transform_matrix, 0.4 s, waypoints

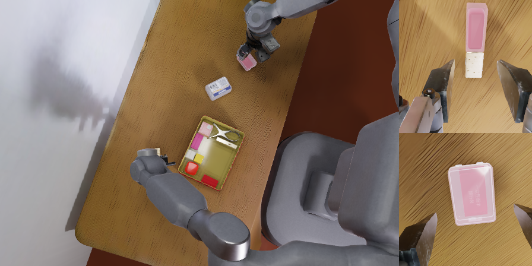R 427 -385 81, 0 0 -100, 59 81 0, 68. L 633 99 66, 8 -18 -98, 91 40 0, 38. Camera 445 180 1448, 5 -16 -99, -95 -31 0
right matrix: -0.809 0.588 0.001 0.427 0.588 0.809 -0.001 -0.385 -0.001 0.000 -1.000 0.081; gripper: 0.068
left matrix: -0.396 0.915 0.079 0.633 0.898 0.404 -0.176 0.099 -0.193 0.001 -0.981 0.066; gripper: 0.038

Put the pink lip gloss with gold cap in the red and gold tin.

right matrix: -0.808 0.589 0.001 0.428 0.589 0.808 -0.001 -0.385 -0.001 0.000 -1.000 0.081
left matrix: -0.398 0.914 0.077 0.636 0.896 0.405 -0.180 0.094 -0.196 -0.003 -0.981 0.021; gripper: 0.032
